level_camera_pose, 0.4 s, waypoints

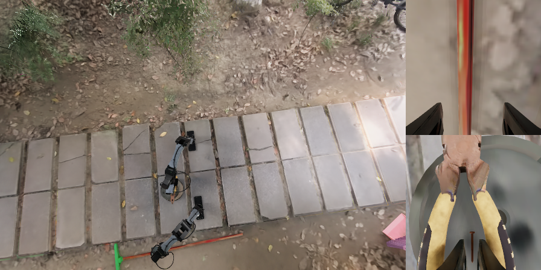R -253 1702 6, -2 88 -48, -100 0 4, 13. L -323 1870 -499, -8 97 -25, -21 23 95, 51. Camera 1891, 0 97 26, 100 0 0
R437925252498588452400500504013 L419967125492597475479523595051

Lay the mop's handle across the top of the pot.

R438920256498589455400500504011 L414970121482596479482517597050
